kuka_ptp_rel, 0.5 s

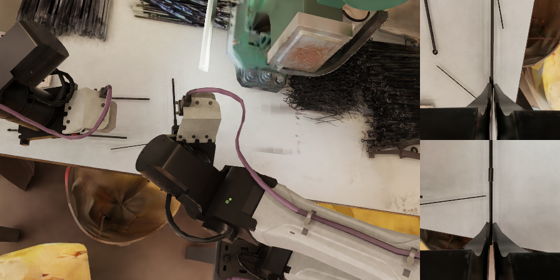R joints 66 72 33 -24 33 48, 165 -106 47, 65 14 -74, 19 -98 -2, 3. L joints -42 78 40 -25 22 36, 176 89 47, 5 -57 -82, -99 -10 0, 3. Camera 3 -16 703, 29 -21 -94, 10 -96 24

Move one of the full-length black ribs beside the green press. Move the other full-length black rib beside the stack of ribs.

R: PTP_REL {A1 -9.50, A2 -5.81, A3 -9.05, A4 6.14, A5 -4.13, A6 -8.14}
R: GRIP(0.0)
L: PTP_REL {A1 3.71, A2 21.85, A3 22.58, A4 -2.70, A5 2.03, A6 3.97}
L: GRIP(0.0)
